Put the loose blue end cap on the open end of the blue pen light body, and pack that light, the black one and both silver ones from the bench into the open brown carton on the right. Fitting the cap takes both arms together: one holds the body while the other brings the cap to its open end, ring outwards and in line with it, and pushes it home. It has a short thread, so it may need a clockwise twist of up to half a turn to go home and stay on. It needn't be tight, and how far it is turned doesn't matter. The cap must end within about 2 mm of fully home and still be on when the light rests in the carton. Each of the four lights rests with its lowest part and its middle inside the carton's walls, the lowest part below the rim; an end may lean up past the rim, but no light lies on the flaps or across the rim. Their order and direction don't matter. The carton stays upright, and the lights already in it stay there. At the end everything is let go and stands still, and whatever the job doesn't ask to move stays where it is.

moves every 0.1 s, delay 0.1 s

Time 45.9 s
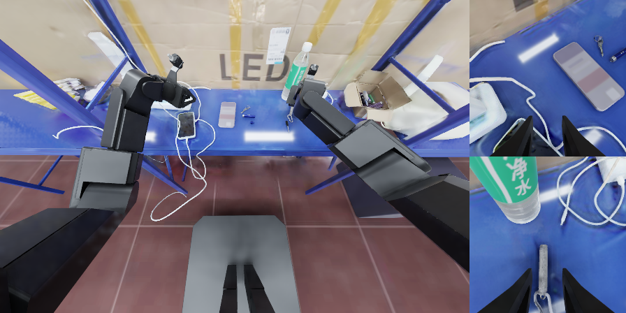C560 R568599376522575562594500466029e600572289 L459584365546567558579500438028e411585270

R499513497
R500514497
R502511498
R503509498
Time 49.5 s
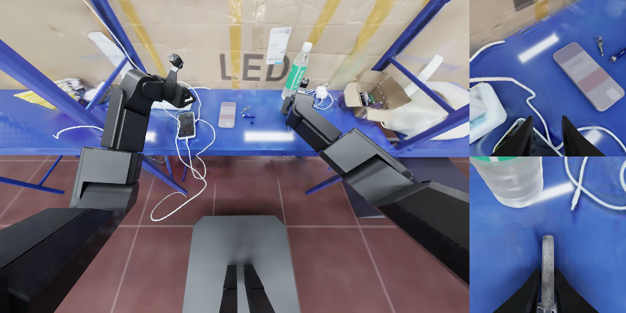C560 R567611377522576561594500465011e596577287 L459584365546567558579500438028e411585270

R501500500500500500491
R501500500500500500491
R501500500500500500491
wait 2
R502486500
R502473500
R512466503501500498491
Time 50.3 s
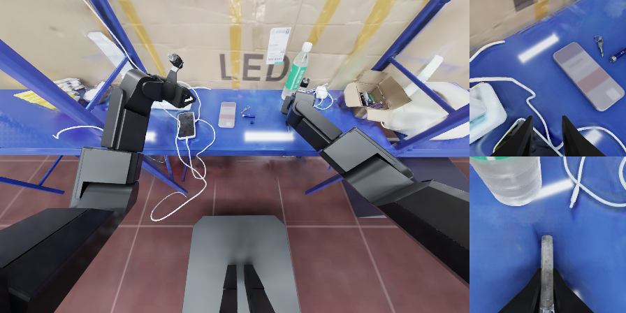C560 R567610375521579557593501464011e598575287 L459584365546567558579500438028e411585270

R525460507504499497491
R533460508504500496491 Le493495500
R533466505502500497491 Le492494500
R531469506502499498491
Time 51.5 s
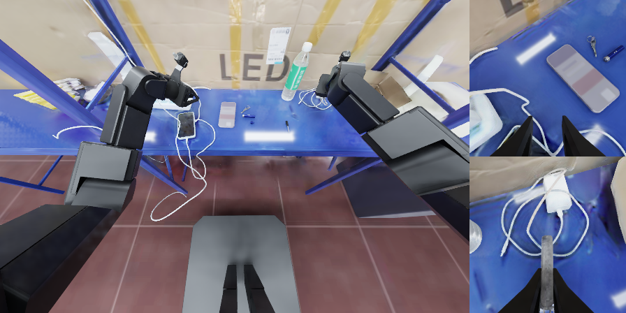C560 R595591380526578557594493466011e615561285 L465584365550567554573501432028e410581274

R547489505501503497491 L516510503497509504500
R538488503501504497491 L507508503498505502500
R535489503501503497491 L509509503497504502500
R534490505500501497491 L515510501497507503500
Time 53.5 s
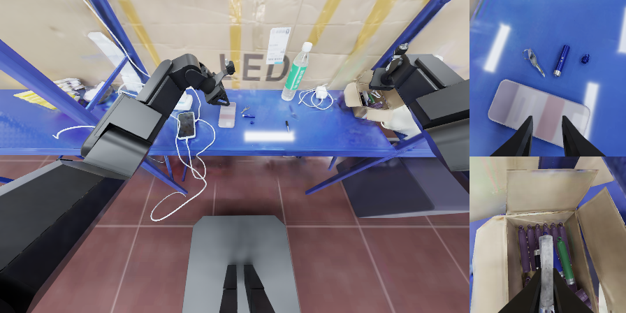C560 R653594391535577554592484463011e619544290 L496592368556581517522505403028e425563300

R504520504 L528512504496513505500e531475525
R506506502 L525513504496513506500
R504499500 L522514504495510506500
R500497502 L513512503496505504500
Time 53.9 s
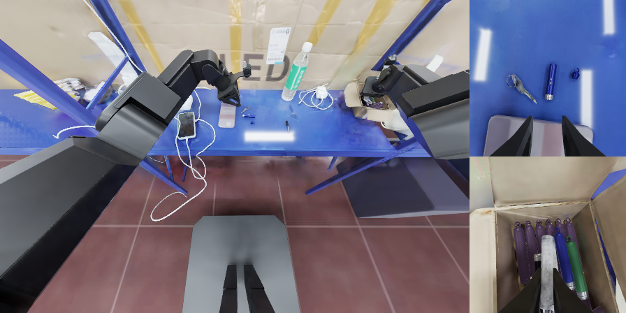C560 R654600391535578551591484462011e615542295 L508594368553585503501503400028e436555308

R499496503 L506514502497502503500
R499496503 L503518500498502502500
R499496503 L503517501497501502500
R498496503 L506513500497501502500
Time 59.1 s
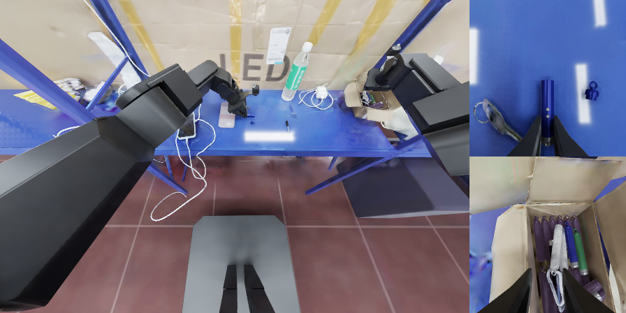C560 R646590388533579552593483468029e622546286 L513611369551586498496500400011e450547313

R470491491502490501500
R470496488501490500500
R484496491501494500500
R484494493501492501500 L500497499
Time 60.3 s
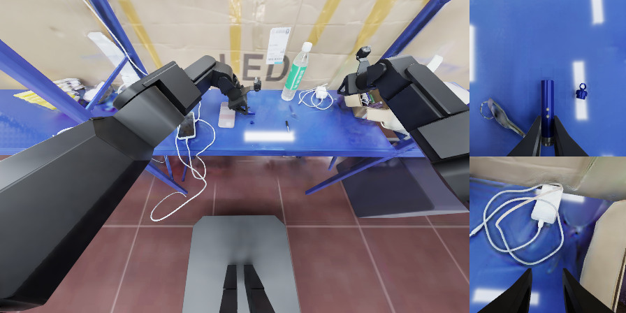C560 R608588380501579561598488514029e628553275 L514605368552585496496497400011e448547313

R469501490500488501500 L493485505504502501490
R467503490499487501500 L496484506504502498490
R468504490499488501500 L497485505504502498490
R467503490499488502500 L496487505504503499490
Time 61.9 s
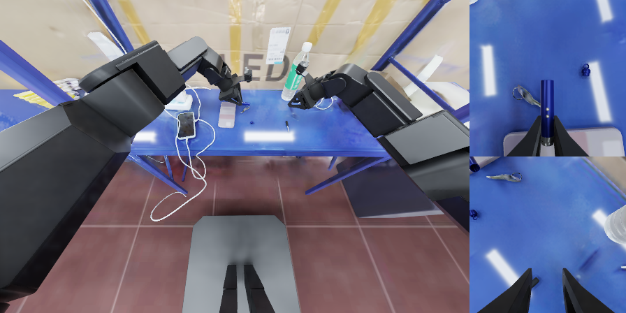C560 R555591366457580543566495575029e619560281 L507597373555583503484514402011e440538314

R470506496499490501500 L494489505505503498490
R467509495498489501500 L494489504505504498490
R481506500498495501500 L496490504503502499490
R483506500498495501500 L496490504504502499490
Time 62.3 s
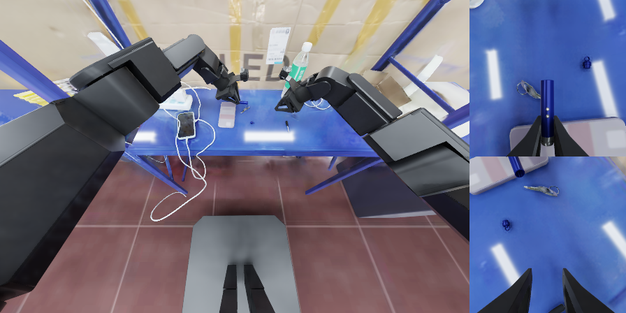C560 R542593362450579535553496585029e614562285 L504596373557582505481518403011e438536314

R478509498498491500500 L495489505504503499490
R468511497497489501500 L493489505504504499490e494486501
R466511496497489501500 L493487506505504499490
R471511497497489501500 L490490506506503500490
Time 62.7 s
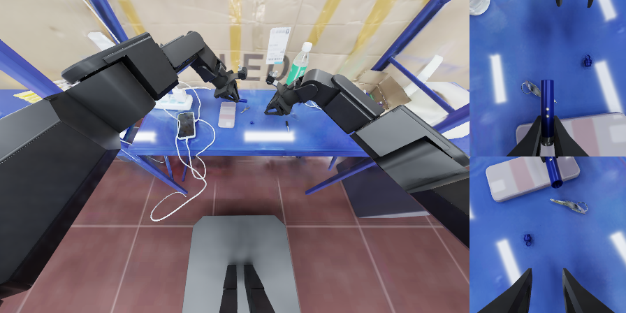C560 R528597359444579524537498593029e608562290 L503594375558581506477523405011e437534314

R476511499497491500500 L492491504505502499490
R488507503498497500500e486503508 L496493501503502499490
R497512504e492506501 L497491502503504498490
R503517504 L495490504505504499490e495488500
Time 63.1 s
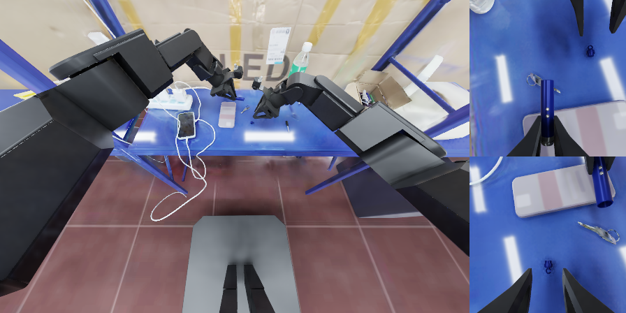C560 R520598358441579518527499596029e602563294 L501593376560580507476526407011e435532314

R504521501497502499500 L494489505504502500490
R503515500497501499500 L492488504505504499490
R502507502 L493490505506505498490
R503505503 L493491502503503499490
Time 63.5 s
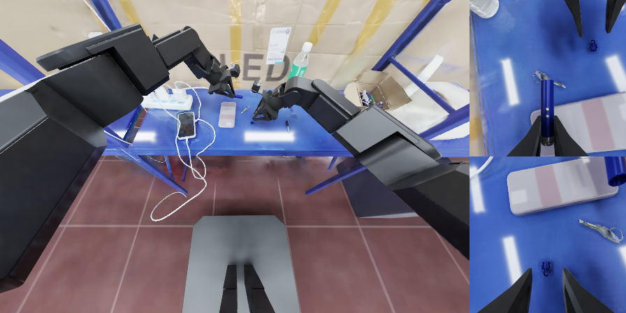C560 R520602358441579518528499596029e601565294 L498591378562578510473533410011e434529314

R503505502 L494491502503502500490
R503505502 L497489503504504498490
R502503502 L494489504505504499490
R501502501 L495491503503502500490
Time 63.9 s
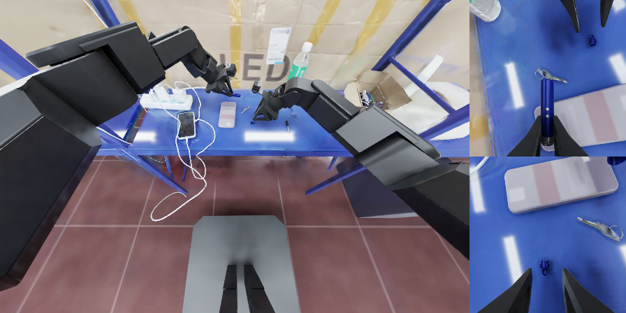C560 R521603358442580517529500596029e601565294 L496590379563577511470536412011e432528314

L495491502503503499490
L496491502504503499490
L496492502503502500490
L498492501
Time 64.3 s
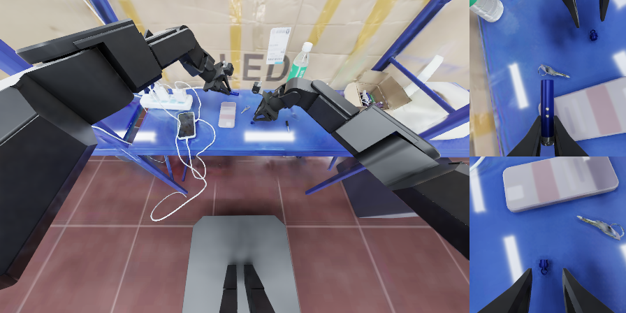C560 R521603358442580517529500596029e601565294 L494589380563577511469539413011e431527314

L500493500
L501493500
L501493500
L501493500
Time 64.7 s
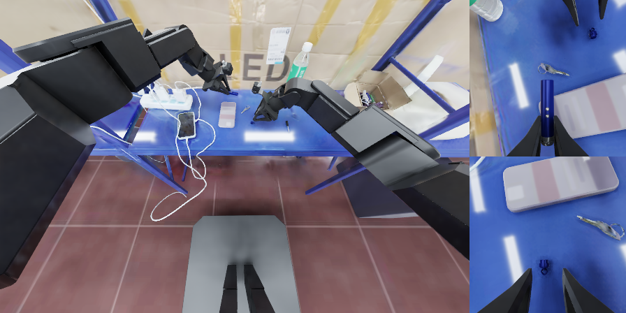C560 R521603358442580517529500596029e601565294 L494589380563577511468539413011e431526314

L500495500
L500497500
L500499500
hold
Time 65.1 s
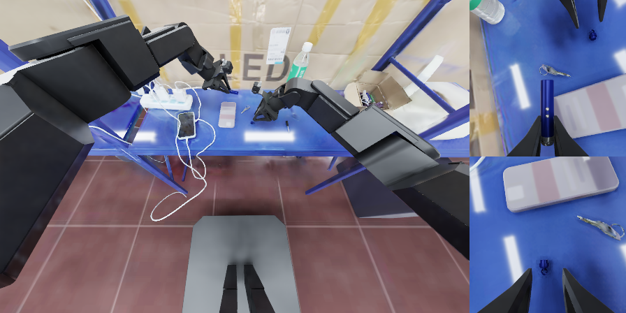C560 R521603359442580517529500596029e601565294 L495588380563577511468540414011e431526314

hold
R500502500
R500504499
R500506499
R499509498
R499510497
R500510497
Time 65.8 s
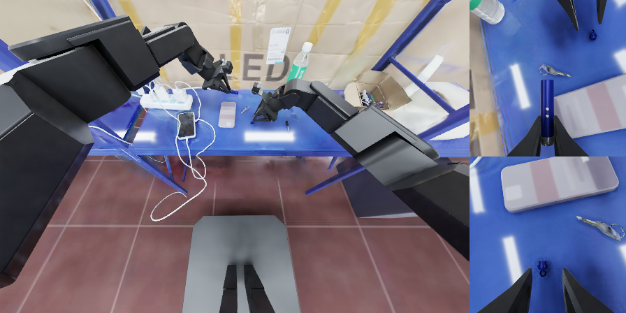C560 R521605359442579518529500596029e600565294 L495588380563577511468540414011e431526314

R501510498
R501508499
R500509498
R500510498
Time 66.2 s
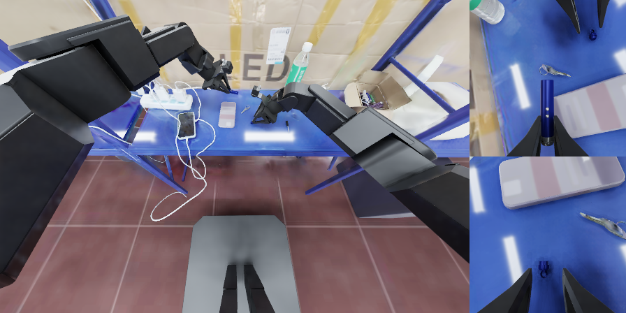C560 R521607359442579518529500596029e600566294 L495588380563577511468540414011e431526314

R500510498
R501510498
R500509498
R500509498
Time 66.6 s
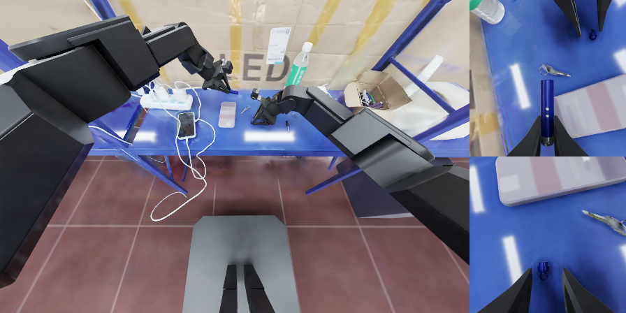C560 R521609359442579518529500596029e600566294 L495588380563577511468540414011e431526314

R500509498
R501508498
R501506498
R501505498
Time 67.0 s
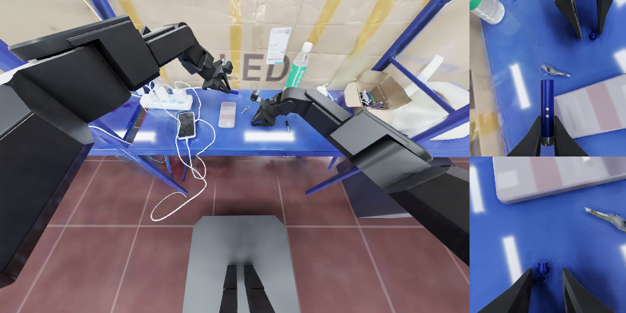C560 R521611359442579518529500596029e599567293 L495588380563577511468540414011e431526314

R501505498
R500500500
hold
hold
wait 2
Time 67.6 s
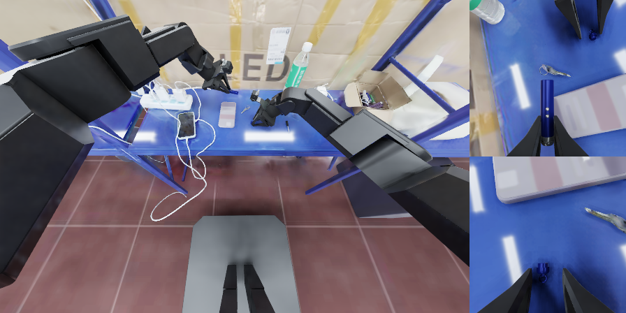C560 R521611359442579518529500596029e599567294 L495588380563577511468540414011e431526314

R500501500500500500471
R500500500500500500471
R501500501500501500486
R502500500501500500490
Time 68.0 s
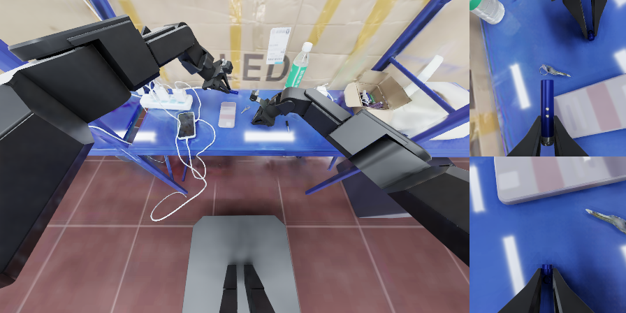C560 R520611359442579518529500596011e599567294 L495588380563577511468540414011e431526314

R501500500500500500490
R501500500500500500490
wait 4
R502487500
R502474500
R509466500504503500490 L508498500502502498490
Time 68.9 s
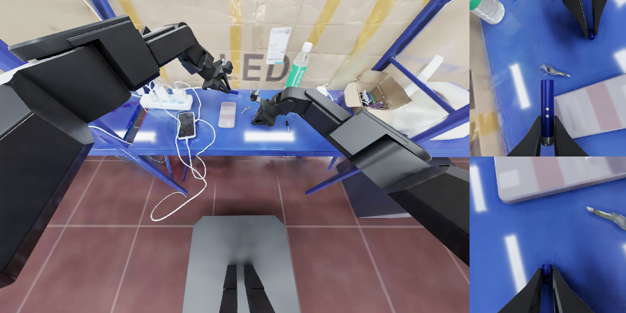C560 R520610357443581515529503596011e600566293 L495588380563577511468540414011e431526314

R519459503508506500490 L516496500505504497490
R521467501506505500490 L516497498504504499490
R524475499506506499490 L520497495504505498490
R526478497507508499490 L527495497506507497490
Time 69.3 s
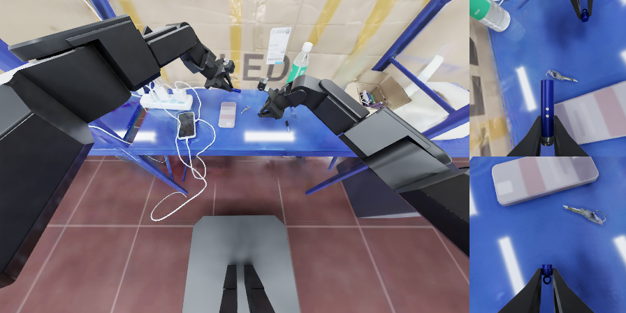C560 R527600359445580525538497593011e606565290 L498586381565574514466546418011e431526314

R531479495507508498490 L532495494506508497490
R534480495507509497490 L534495494506508497490
R532478496508509498490 L532495494507508497490
R529479495507508498490 L529497495506507497490
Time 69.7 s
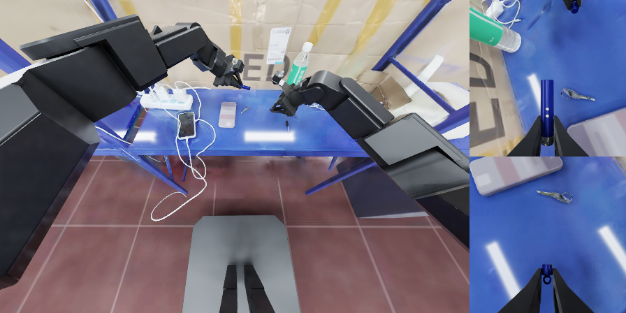C560 R541592360453578540552488584011e615564283 L510582381571569516461557428011e434526315

R530479495507508498490 L529497494506508497490
R530476496508509498490 L530498495507508497490
R530477495507508497490e516499481 L530497494506507497490
R529476496507509497490 L532497493506507498490
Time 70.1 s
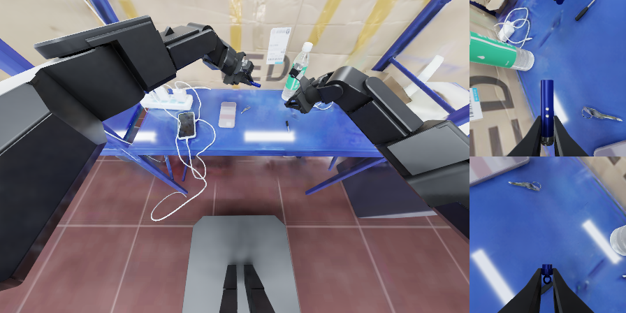C560 R554586360462577552563480575011e622563276 L520578380576563516458566438011e439526316

R528475498508511498490 L534497494507508497490
R523479496507508498490 L529498494506507497490
R507484504504503498490 L528498495506507498490
R493489511 L527498497506507498490
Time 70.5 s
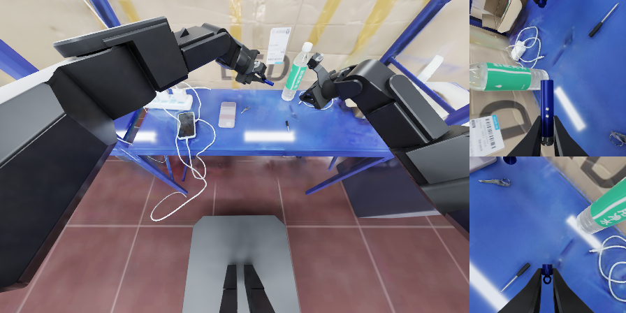C560 R563580360470574561572475565011e625562272 L530576379580559515455573449011e444526317

R490489515503500500490 L527498497505506498490
R489493513 L520500501504503499490
R492499507 L513503504503501499490
R494498506 L511504504503501499490
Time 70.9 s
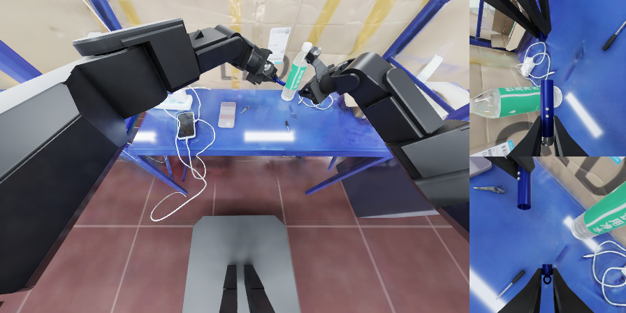C560 R560578364471573562572473565011e623562275 L541574378583554513454579459011e450527317

R494496505 L510505502
R494497505 L509506501500501500490
R495497504 L507506501501501500490
R495497503 L505508502
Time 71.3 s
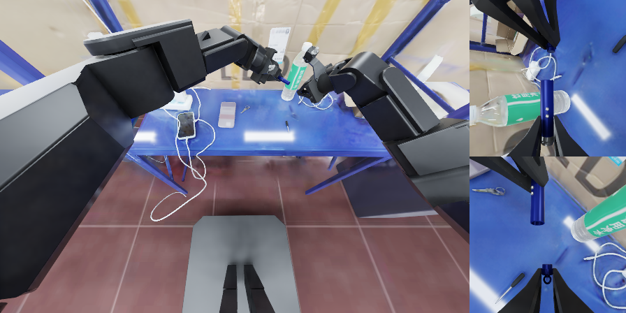C560 R560578365471573562572473564011e622562276 L545573378584553512455581463011e454527318

R495497503 L505510502
R496497502 L506511502
R497496502 L505510501
R497496502 L501508501
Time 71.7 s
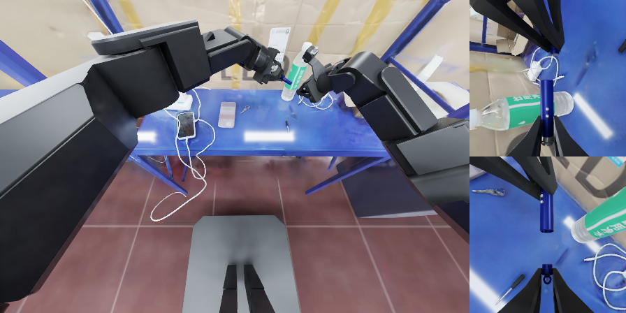C560 R559578365471573562572473564011e621562276 L547573379584553512454581464011e456527318

R497496502 L499508501
R497498502 L499508501
R498499500 L499507501
R499500500 L499507501
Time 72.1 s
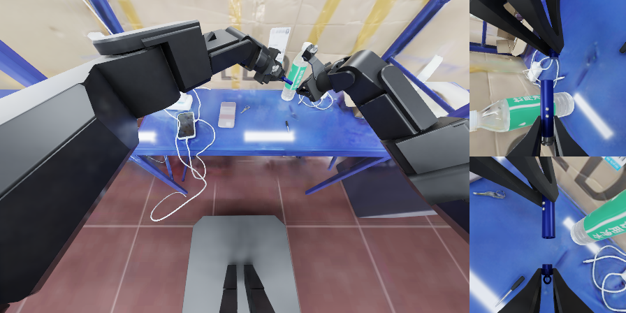C560 R558577366471572563571473565011e621562277 L547574379584553513454581464011e457527318

L500505501
L501504499
L501504499
L500503498
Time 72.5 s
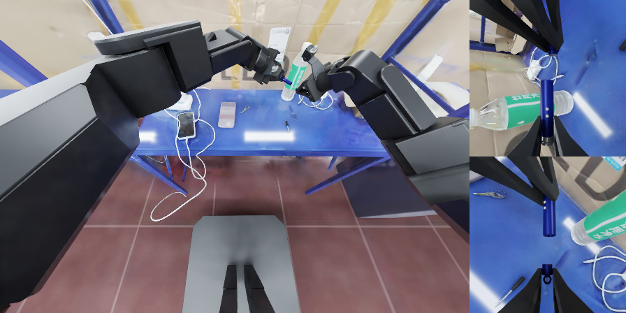C560 R558577366471572563571473564011e621562277 L546574379584553513454581463011e457527318

L500503499
hold
hold
hold
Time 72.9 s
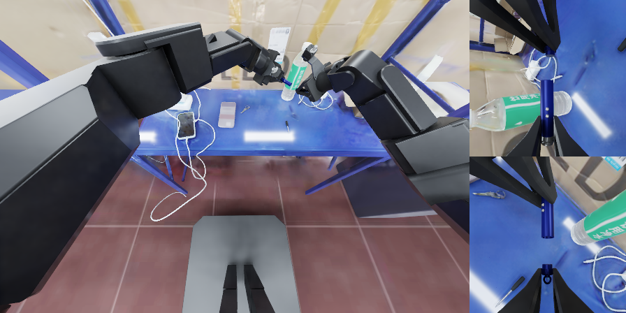C560 R558577366471572563571473564011e621562278 L546575379584553513454581463011e457527318

hold
R497497502
R495495505499499499490
R494496507
R496499507
R497503505
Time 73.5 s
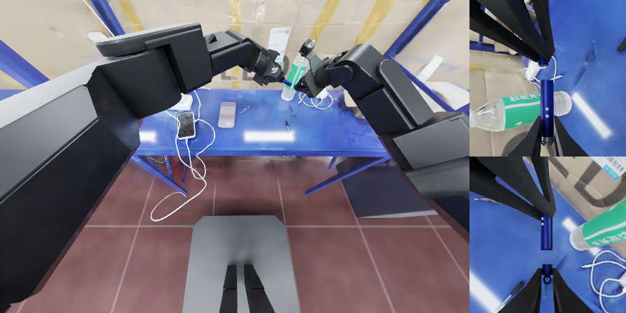C560 R556575368471572562571472565011e619562280 L546575379584553513454581463011e457527318

R498503504
R499501503
R501502501
R502502501
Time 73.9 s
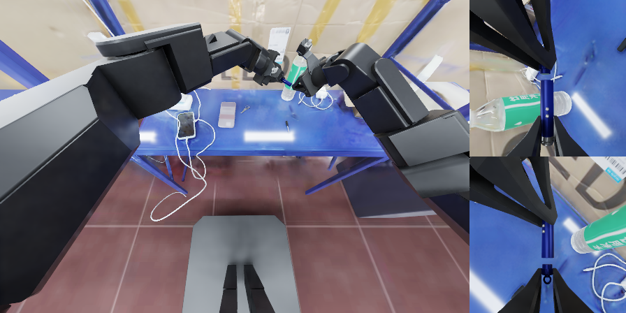C560 R555576369471573562571473565011e618562281 L546575379584553513454581463011e457527318

R502502500
R502502500
R501502500
R501502500
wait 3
R500501501
R499501501
R497500503
R496499503
R497498503
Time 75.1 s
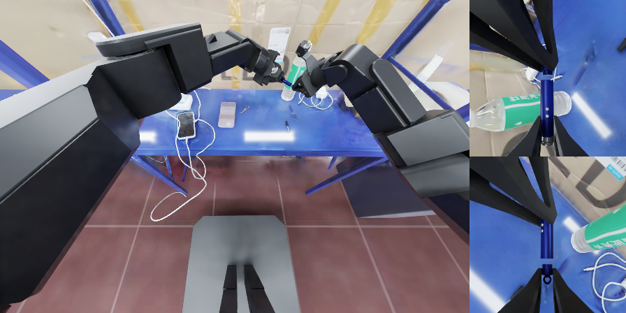C560 R555577370471573562571473565011e618562282 L546575379584553513454581463011e457527318

R499498502
hold
hold
hold
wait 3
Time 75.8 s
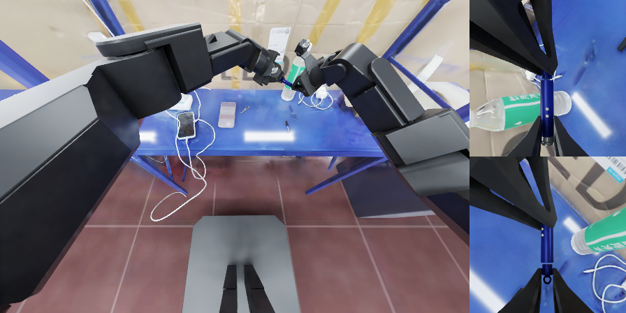C560 R554576370471573562571473565011e617562282 L546575379584553513454581463011e457527318

hold
R498500502
R496500504
R495499506
R494499506
R496499504495500506490 L500499500505500495490
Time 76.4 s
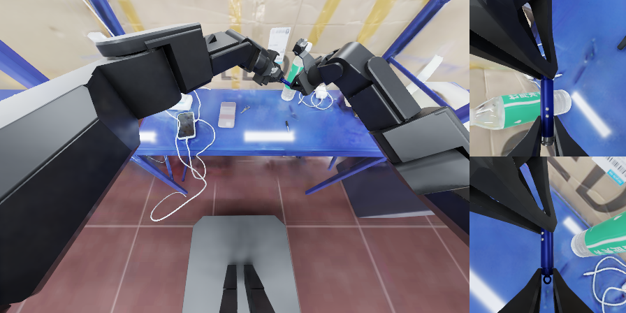C560 R553576372472573562571473565011e616562284 L546575380583554514454581463011e456529317

R497499502491499512490 L502498498510501489490
R497500500489499514490 L504501493511503487490
R497498501488499514490 L503501494510503486490
R497496502489499514490 L502498497511502486490
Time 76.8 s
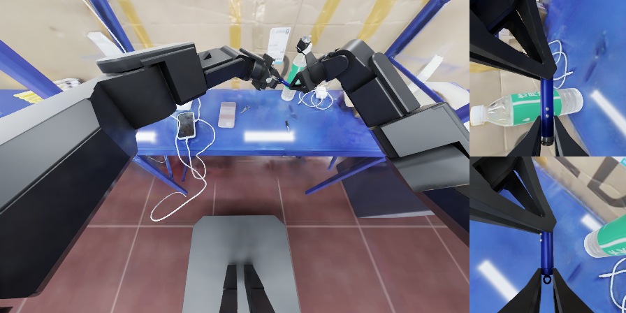C560 R553577371458577549573496569011e615561285 L546576380591537519468592478011e452535316

R498496502489500514490 L502497498511501487490
R498497501489499514490 L501499497510501487490
R498497502489499514490e499492506 L501499497511501486490
R500498500493500508490e504491502 L501500499506500492490
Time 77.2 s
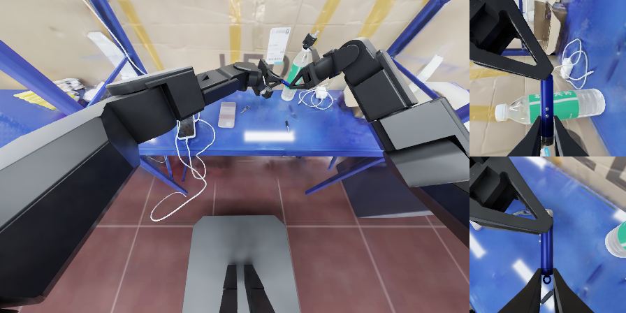C560 R552577371445575536570519568011e614561286 L546575380596517522483598494011e450543315

R505500498 L503502498
R508497495 L506498497
R508497493 L506497497
R510497492 L505497498
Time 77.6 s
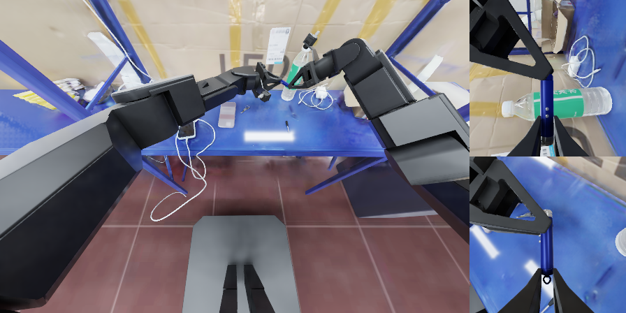C560 R552577371442574533570525567011e615559287 L545576380596512523488599497011e450546314

R510497491e516491490 L503498498
R508498492e514491491 L501498500
R507498493
R504497496 L498498503
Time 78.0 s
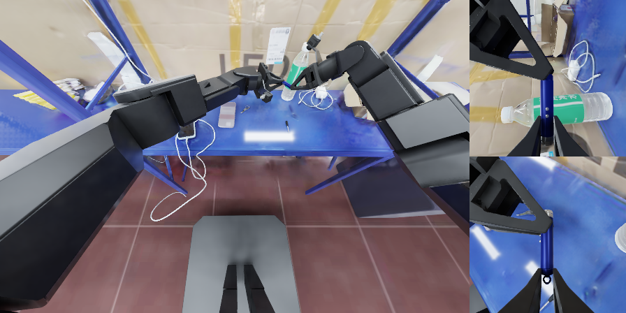C560 R553577370441573533569526567011e617557285 L547576379597513522487599497011e450546314

R504497496 L498498503
R504497496 L498498503
R504497496 L498499502
R504498496
R503498498
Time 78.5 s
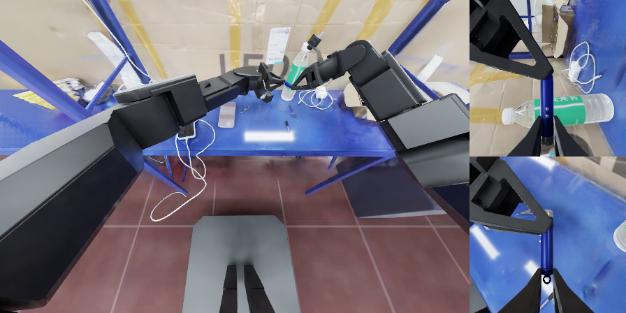C560 R554577369441574534570525567011e617557285 L547576378597512521488599497011e450546314

R501499498
L498501502
L498501502
L498501502
L498501502
L498501502500500500524
L498501502500500500524
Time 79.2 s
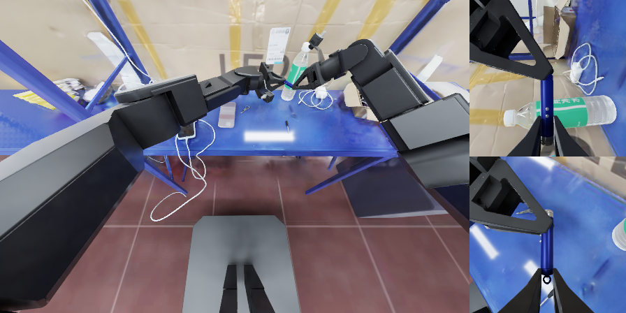C560 R555576369441574534570524568011e618557285 L548575378597512521488599498015e451546314

L498501502500499501519
hold
L502499496
L503499496
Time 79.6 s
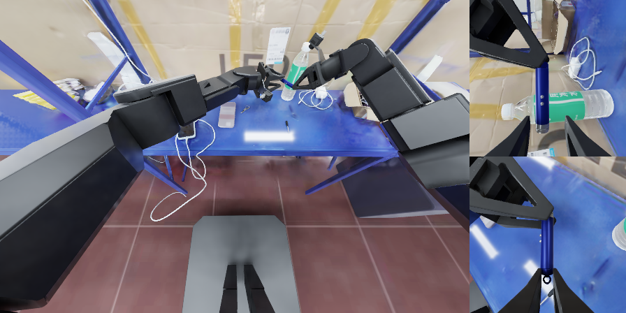C560 R555576369442574534569524568011e618557285 L546576380596513523488599497033e450546314

L503499497
L488497494
L473496492
L475498496
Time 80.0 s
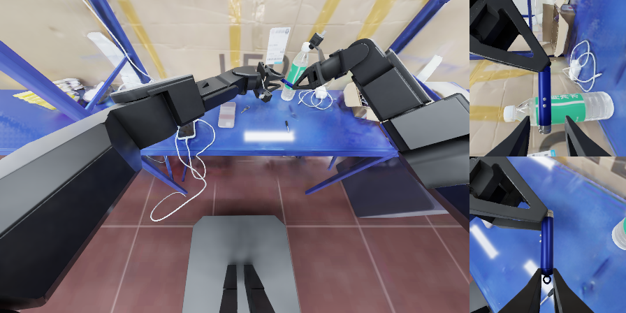C560 R555576369442574534569524568011e619557284 L544575378597512522488599498033e447546313

R511502493 L476497497
R522502486 L476493493
R521503488e518492484 L484493493
R527503497500506497490e516489487 L475495501
